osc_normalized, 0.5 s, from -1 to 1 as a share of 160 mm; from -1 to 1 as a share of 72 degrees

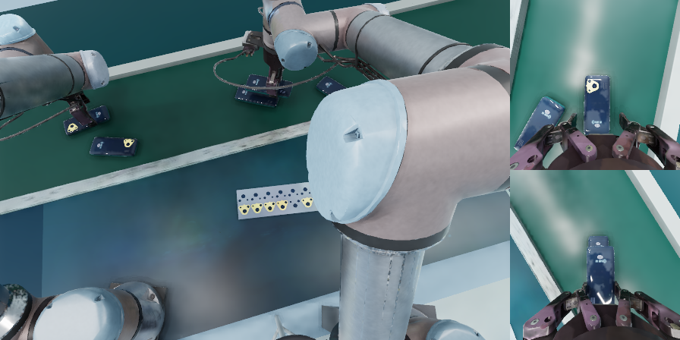R 636 6 56, 0 0 -100, 98 -19 0, 58. L 536 567 15, 0 -1 -100, 86 51 0, 88. Camera 74 -1 748, 39 6 -92, 8 -100 -3

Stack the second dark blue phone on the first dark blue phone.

[0.009, 0.069, -0.176, 0.000, 0.000, 0.000, 0.50, 0.002, -0.003, -0.026, 0.000, 0.000, 0.000, -1.00]
